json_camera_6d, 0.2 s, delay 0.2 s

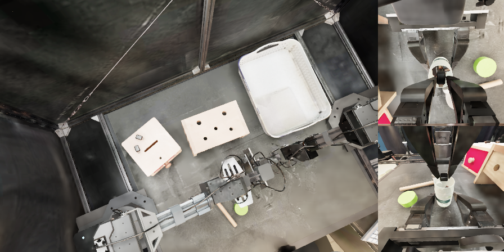R 157 192 1003, -88 44 18, -42 -90 15, 46. L 150 185 941, 12 12 99, 38 91 -16, 14. Camera 1058, 0 -17 -99
{"right": {"position": [0.157, 0.192, 1.003], "rotation": [-0.225, -0.062, -0.972, -0.416, -0.896, 0.154], "gripper": 0.046}, "left": {"position": [0.150, 0.185, 0.941], "rotation": [0.918, -0.392, -0.065, 0.379, 0.912, -0.159], "gripper": 0.014}}

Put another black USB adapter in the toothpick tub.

{"right": {"position": [0.158, 0.191, 1.006], "rotation": [-0.240, -0.057, -0.969, -0.411, -0.898, 0.155], "gripper": 0.001}, "left": {"position": [0.153, 0.189, 0.948], "rotation": [0.921, -0.382, -0.077, 0.368, 0.917, -0.155], "gripper": 0.000}}
